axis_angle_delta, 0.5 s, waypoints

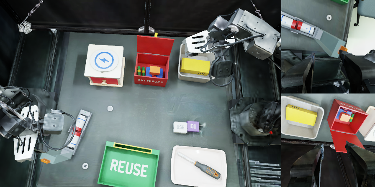R 171 -158 292, 15 19 -97, -28 95 14, 39. L -136 299 240, -21 -18 -96, -95 -17 24, 44. Camera -182 12 923, 30 0 -95, 4 -100 1

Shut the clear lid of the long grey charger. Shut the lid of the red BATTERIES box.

right position: 10.5 3.2 1.2; rotation: 0.03 0.10 -0.99 15.9; gripper: 4.1
left position: -1.2 -0.1 0.4; rotation: 0.14 -0.50 -0.85 19.9; gripper: 4.4
